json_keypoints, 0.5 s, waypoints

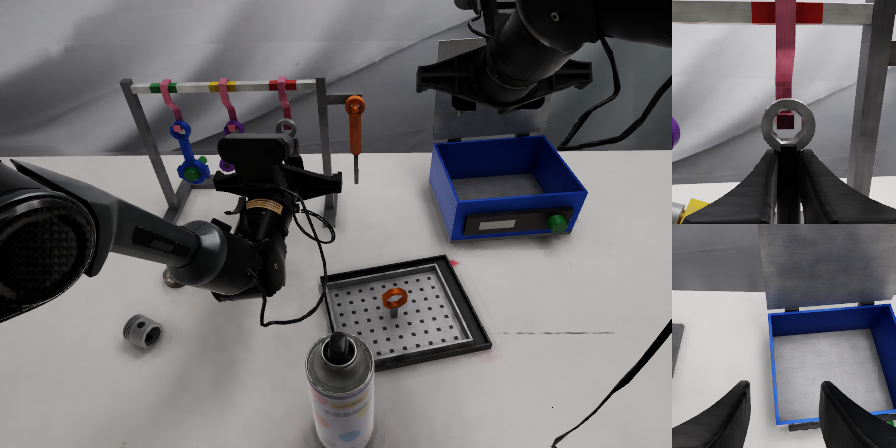R 485 -162 229, 67 -1 -74, -3 -100 -1, 38. L 541 78 139, 100 -9 3, -9 -100 1, 13. Camera 16 -12 480, 73 4 -68, 1 -100 -5
{"right": {"points": [404.6, -160.3, 318.2, 486.2, -132.9, 229.6, 484.3, -191.2, 229.0]}, "left": {"points": [421.9, 88.3, 135.2, 539.9, 61.2, 139.2, 542.8, 93.9, 139.0]}}

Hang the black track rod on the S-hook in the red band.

{"right": {"points": [404.7, -160.1, 318.2, 486.3, -133.1, 229.5, 484.2, -191.0, 228.9]}, "left": {"points": [437.0, 88.1, 132.9, 555.6, 67.5, 136.6, 557.4, 87.4, 136.4]}}
